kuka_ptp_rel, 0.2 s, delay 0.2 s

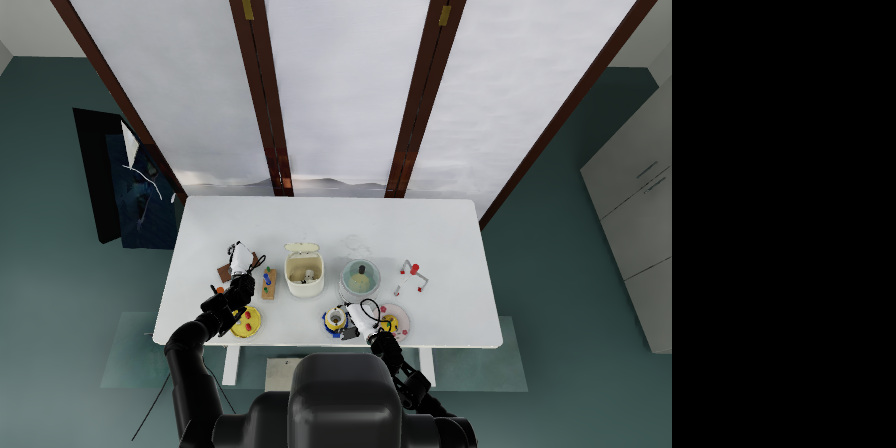R joints 3 -4 52 108 -123 12 -34, 339 -30 75, 8 89 -44, 100 -9 1, 68, tips -54 112 182, -53 195 193, -58 128 143, -77 133 132, -96 140 122. L joints -61 21 10 -48 127 -10 28, 563 345 25, 24 47 -85, 90 -44 0, 33, tips 38 111 198, 41 179 210, 43 126 150, 64 130 145, 85 133 139. Camera 22 -6 1269, 49 -1 -87, 0 -100 1

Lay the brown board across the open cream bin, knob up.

R: PTP_REL {A1 -0.13, A2 0.15, A3 -0.53, A4 -2.35, A5 -0.69, A6 -1.74, A7 1.71}
R: GRIP(50.0)
L: GRIP(0.0)
